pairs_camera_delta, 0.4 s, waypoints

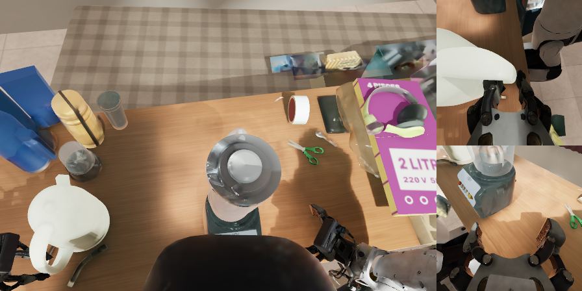R 204 209 777, -78 -35 52, 55 -77 32, 120. L -386 271 664, 79 23 56, 6 89 -46, 24. Camera 869, 4 -45 -89

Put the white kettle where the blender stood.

R: position x=+0 y=+0 z=+0 rotation rx=+0.1 ry=+0.0 rz=+0.0 | L: position x=+1 y=-5 z=-8 rotation rx=+0.5 ry=+0.0 rz=+0.0 grip=-24
